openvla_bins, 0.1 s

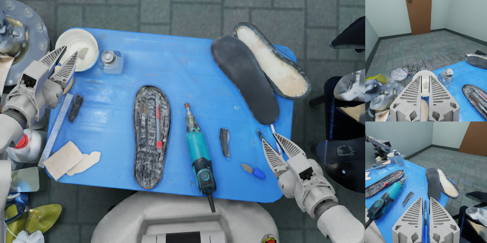R 220 49 1366, -36 -57 74, 86 -51 2, 22. L -278 -165 1352, 33 -65 68, 90 44 -2, 24. Camera 1467, -1 -7 -100

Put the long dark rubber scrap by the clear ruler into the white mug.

128 128 128 128 128 128 46 124 149 128 127 127 126 49
